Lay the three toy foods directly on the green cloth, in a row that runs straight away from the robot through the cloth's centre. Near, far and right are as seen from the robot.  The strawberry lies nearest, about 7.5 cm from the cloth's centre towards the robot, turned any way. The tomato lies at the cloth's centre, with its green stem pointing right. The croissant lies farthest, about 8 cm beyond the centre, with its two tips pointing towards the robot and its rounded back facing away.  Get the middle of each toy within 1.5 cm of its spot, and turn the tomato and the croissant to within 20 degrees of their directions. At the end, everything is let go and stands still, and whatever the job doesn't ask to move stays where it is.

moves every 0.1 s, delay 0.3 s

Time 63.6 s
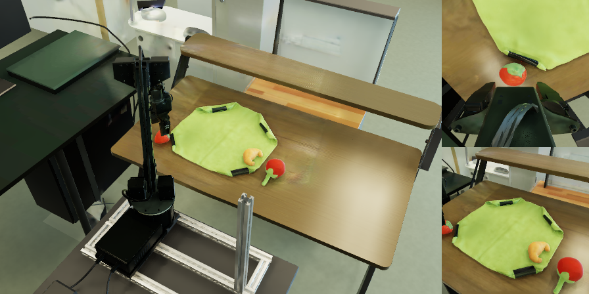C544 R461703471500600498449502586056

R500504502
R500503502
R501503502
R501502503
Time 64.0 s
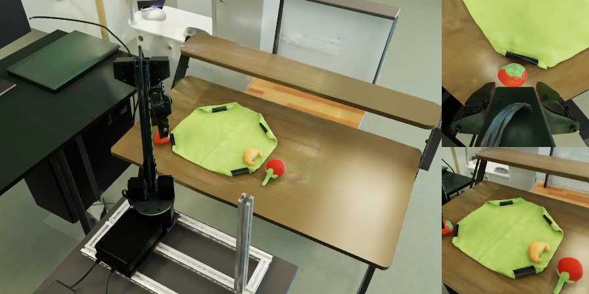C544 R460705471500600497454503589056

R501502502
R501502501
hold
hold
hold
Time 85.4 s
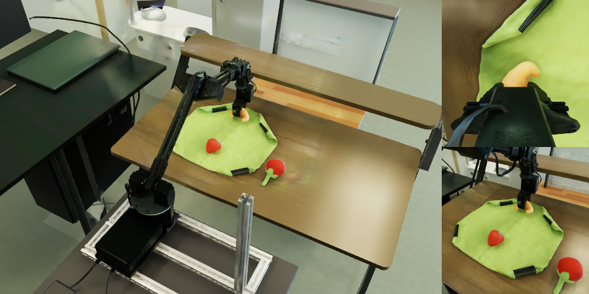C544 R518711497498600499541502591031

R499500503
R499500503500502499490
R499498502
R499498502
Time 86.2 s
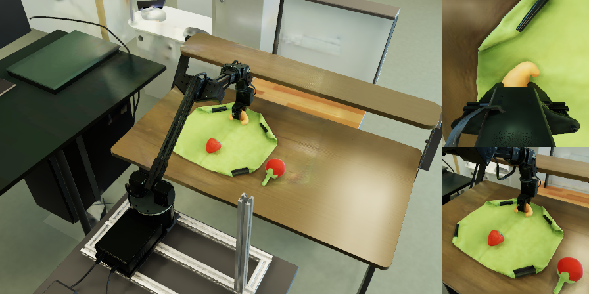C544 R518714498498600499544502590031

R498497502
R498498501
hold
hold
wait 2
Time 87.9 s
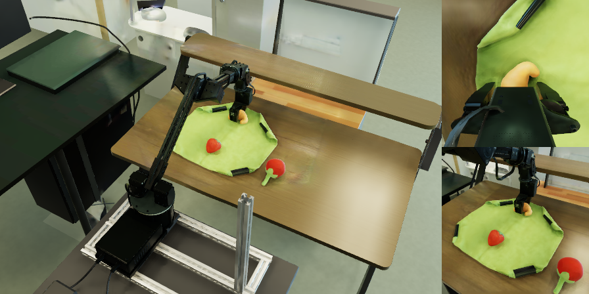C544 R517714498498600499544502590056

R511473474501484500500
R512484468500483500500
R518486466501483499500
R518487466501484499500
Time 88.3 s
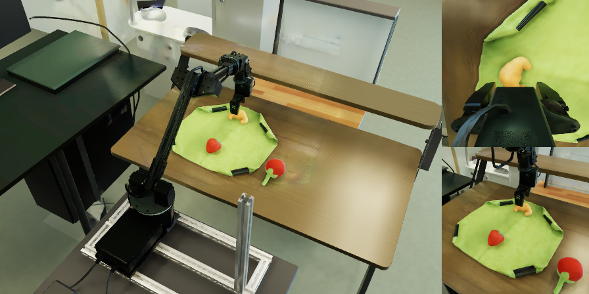C544 R517704495498600499532502595056

R517488466501484500500
R516491466501483500500
R516491465500483499500
R517492465500484499500
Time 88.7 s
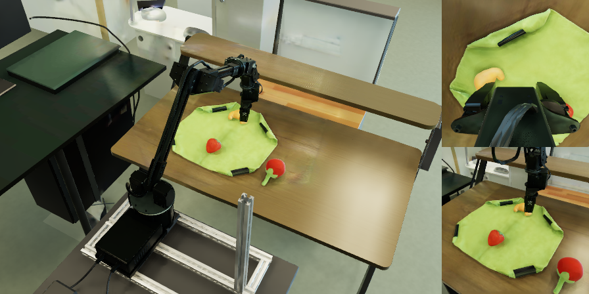C544 R522700481498600498501502600056

R516492466501483500500
R516493466501484500500
R516494465501485499500
R515495465501484499500
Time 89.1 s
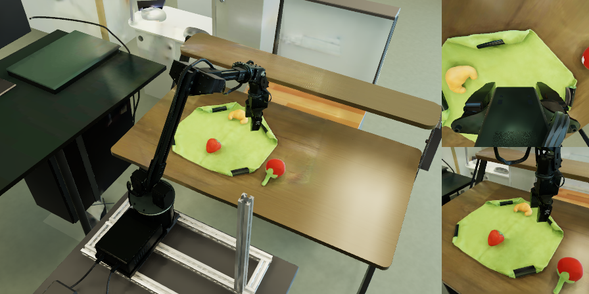C544 R527698470498600497477502597056

R516496464500483500500
R516496464500484499500
R516497465501485499500
R511497477501492500500
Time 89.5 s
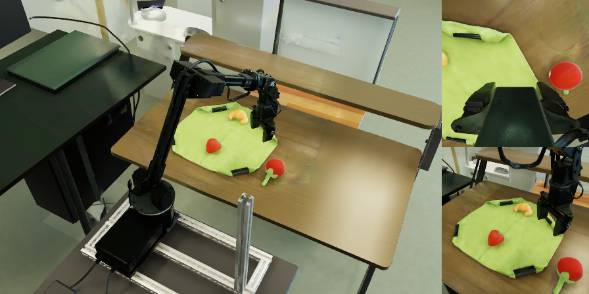C544 R533697458499600498452502588056

R509499480500493500500
R507500480500490500500
R508501479501492499500
R508499484501494499500
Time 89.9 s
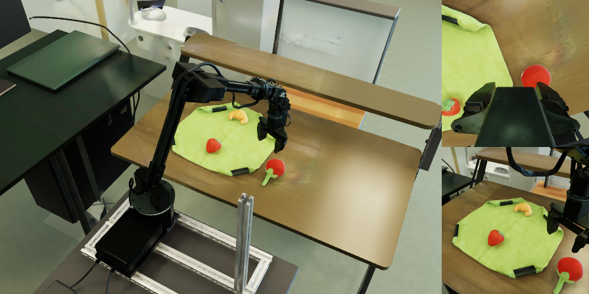C544 R537697448499600498436501576056

R505503489500497500500
R503506493500498500500
R502507495501497499500
R502508495
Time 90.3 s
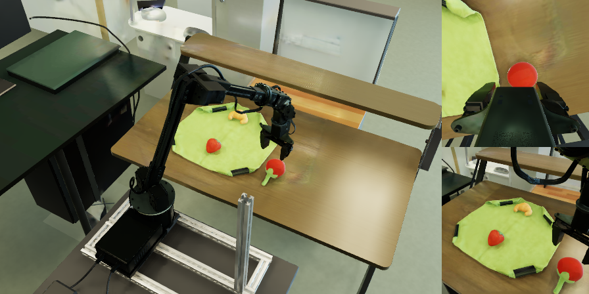C544 R540698442499600498427501568056

R501508494500498501500
R501508494
R501509495499498501500
R501507496
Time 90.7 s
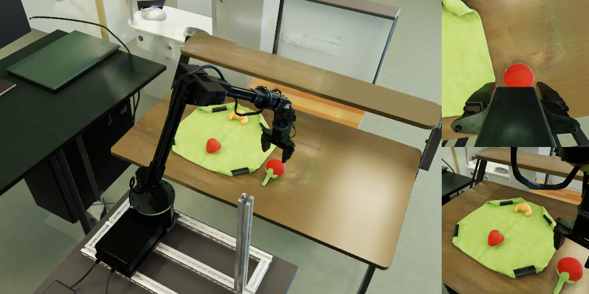C544 R541699441501600499425502566056

R500504496
R501502497
R501502497
R501501497
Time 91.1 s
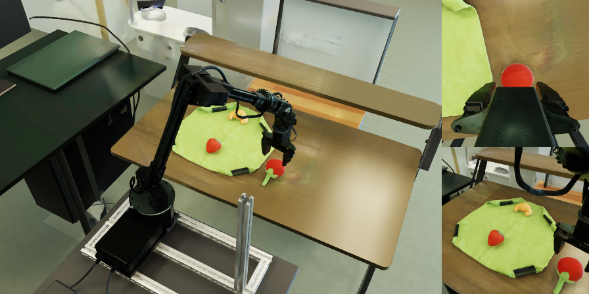C544 R541701440500600499423501564056

R501501498
R500502498
hold
hold
hold
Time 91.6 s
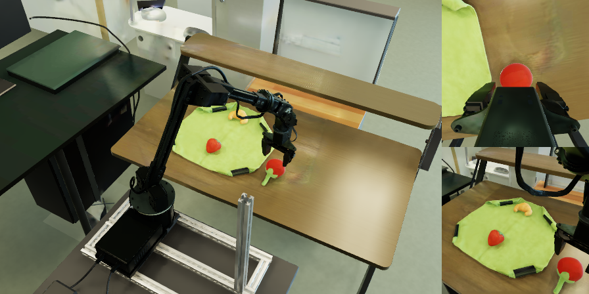C544 R541701440500600499423501564056

hold
R500509499
R499516499
R497513499
R498511500
R500511501
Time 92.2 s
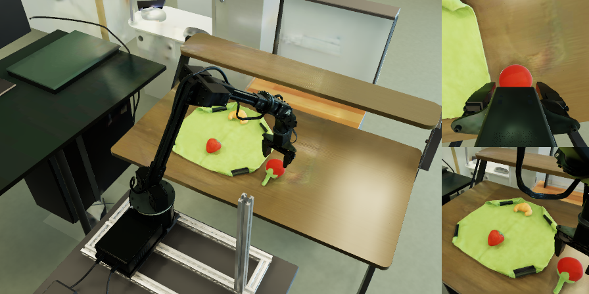C544 R541703440501600499423501564056

R500511500
R499508500
R499507500
R500507500
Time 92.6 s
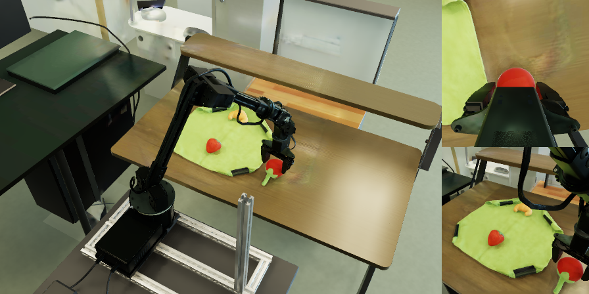C544 R541708440500600499423501564056

R500507500
R500506500
R500505500
R499502500500501500460
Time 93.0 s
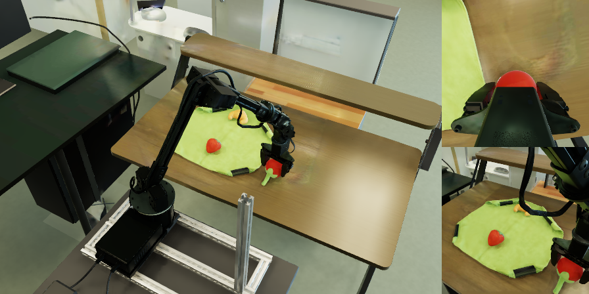C544 R541711440500600499423501564056

R500500500500501500460
R499500500500500500460
R500500500500501500460
R499501500500501500460
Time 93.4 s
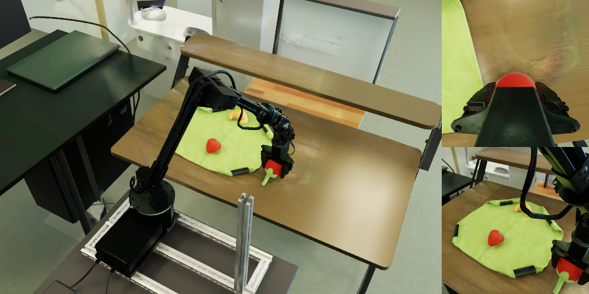C544 R541713440500600499423501564051

hold
hold
hold
hold
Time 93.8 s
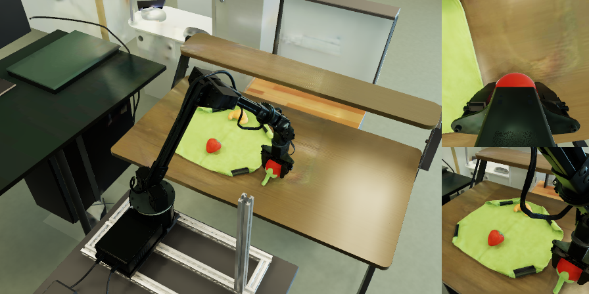C544 R541713440501600499423501564050

hold
R499485503500497500490
R498470506500494500490
R495471512501488500490
R492479516501482499490
R487487519500480500490
R486489521500480500490
R485490521501480500490
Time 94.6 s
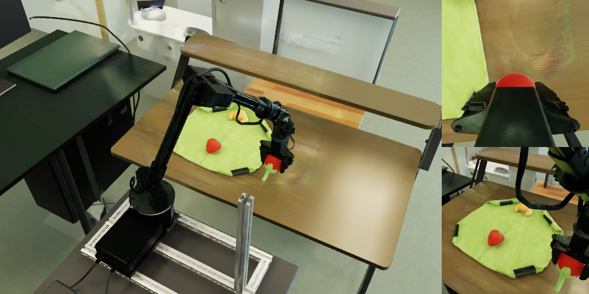C544 R540707440500600498418501557050

R486491521501479499490
R485492520500480500490
R485493521500480500490
R485495520500480500490
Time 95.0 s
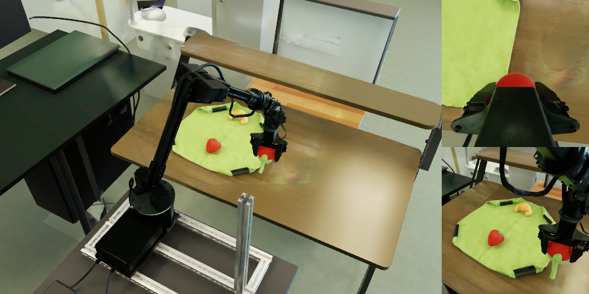C544 R534705447500600499405501532050

R485495521501479499490
R485495521500479500490
R485496521500480500490
R485497521501480500490
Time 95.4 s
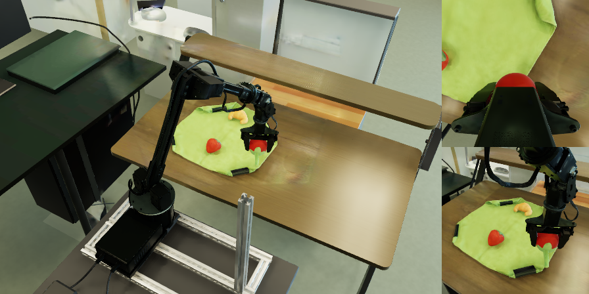C544 R528704454500600499400500506050

R484497520500479500490
R484499521500480500490
R483501520500480500490
R483501519499479500490
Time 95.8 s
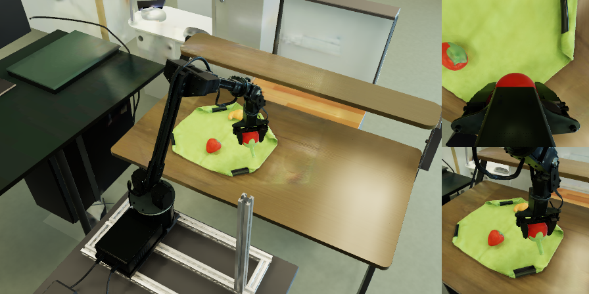C544 R523703461501600500402501478050

R484500520500480500490
R483502520500480501490
R483502519499479500490
R483503519499480500490
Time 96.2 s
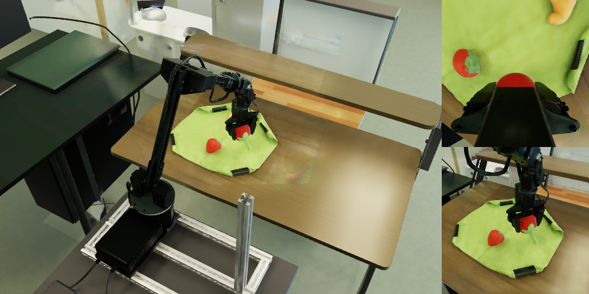C544 R517704468501600501412502453050

R483503520499480501490
R484504518499481501490
R487504515499484500490
R489504511499486500490
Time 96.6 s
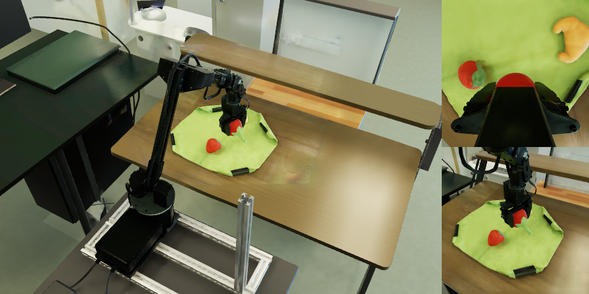C544 R511705475501600501428502431050

R493505508500490500490
R495505506500494500490
R497505504500496500490
R497505504500495500490
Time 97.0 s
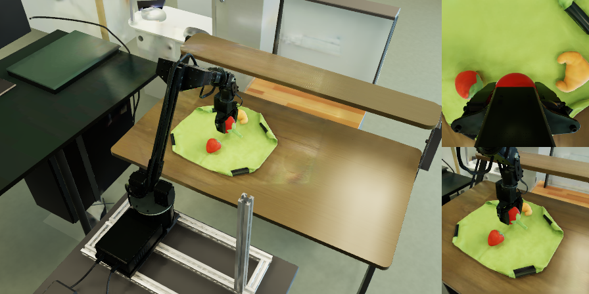C544 R506708480501600501443501418050

R497506506500495500490
R497506506500495500490
R498503505501496500490
R499499504
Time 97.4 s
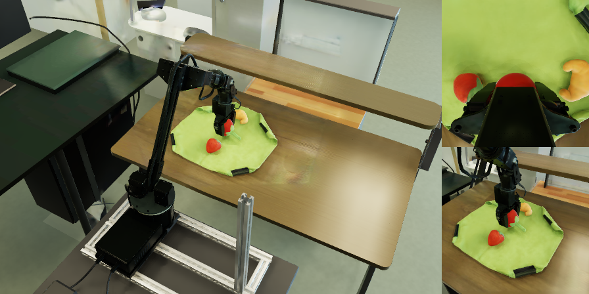C544 R505710480500600499447499415050

R499497504
R499497504
R499498503
R499497504
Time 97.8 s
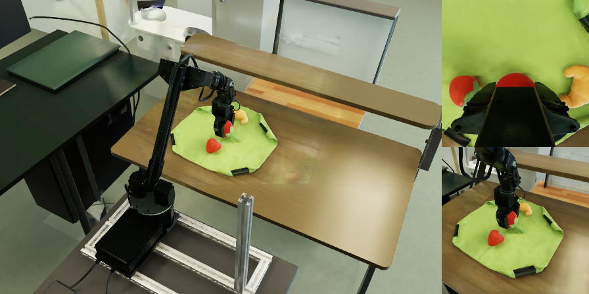C544 R505712480500600499450499413050

R499498503
R499499502
hold
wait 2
R500500500500500500514
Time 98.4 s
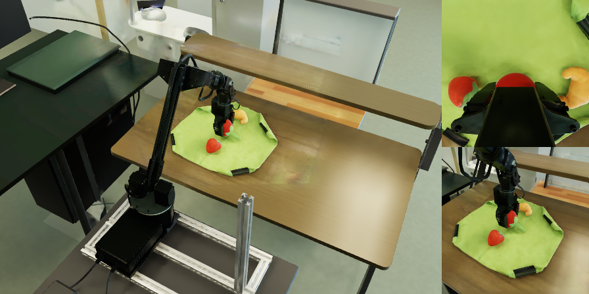C544 R505712481500600499451499413050

R500500500500500500507
R500500500500500500505
hold
hold
hold
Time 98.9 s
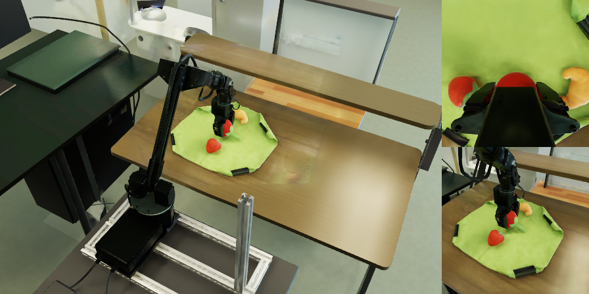C544 R505712481500600499451499413055

R502493503
R503487506
R502473505
R500465501
R501456501
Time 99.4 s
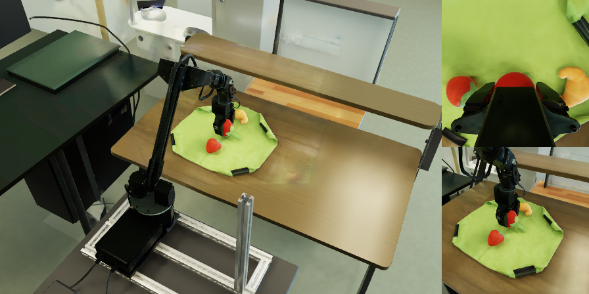C544 R505710482500600500451501413056

R501454501
R500471501
R501488501
R499498499
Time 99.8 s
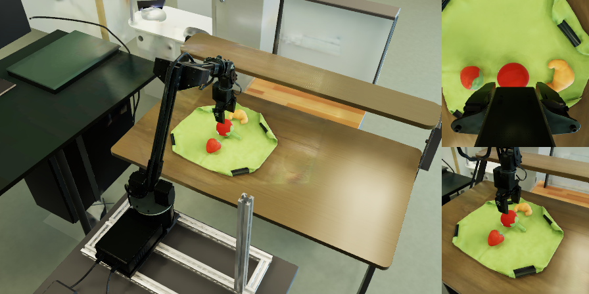C544 R505698483500600499451499413056

R500499498
R500498498
R500499498
hold
hold
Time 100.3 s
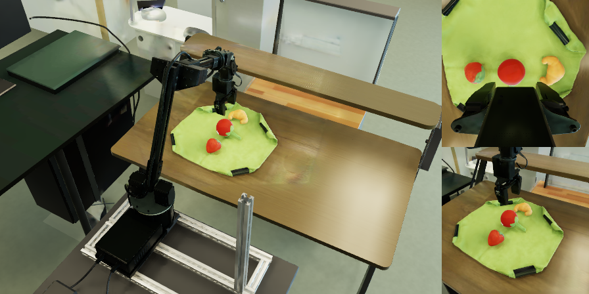C544 R506693483501600501451501413056

hold
hold
hold
hold
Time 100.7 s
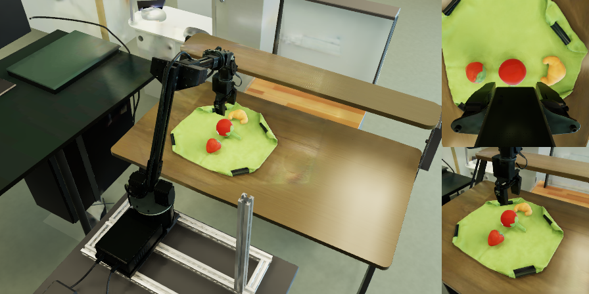C544 R506693483500600500451500413056

hold
hold
hold
hold
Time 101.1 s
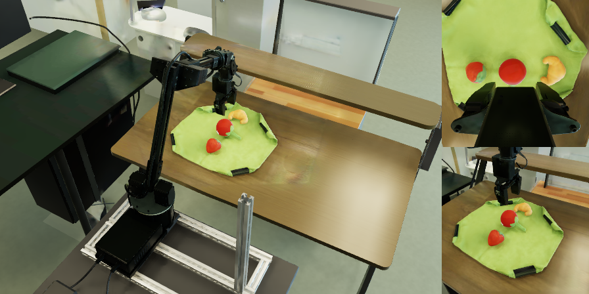C544 R506693483500600500451500413056

hold
hold
hold
hold
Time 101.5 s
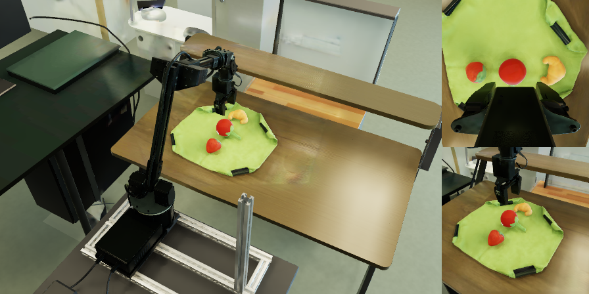C544 R506693483500600500451500413056

done
